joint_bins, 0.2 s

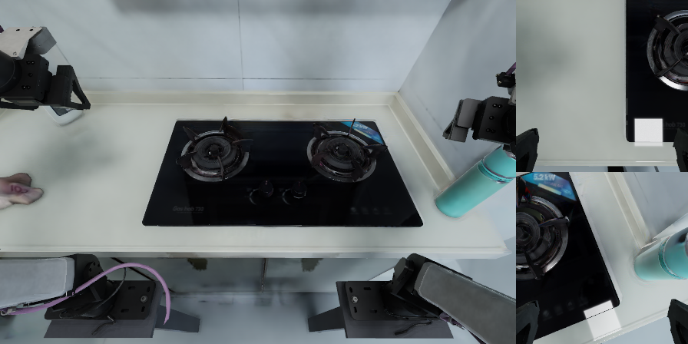R joints -28 60 70 -66 -3 -7, 226 -414 259, 51 -22 -83, -35 -94 3, 90. L joints 13 74 90 -79 6 11, 275 346 295, 46 0 -89, 0 -100 0, 90. Camera -63 -15 544, 60 0 -80, 0 -100 0

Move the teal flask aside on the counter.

116 121 116 138 130 133 255 128 128 128 128 128 128 255
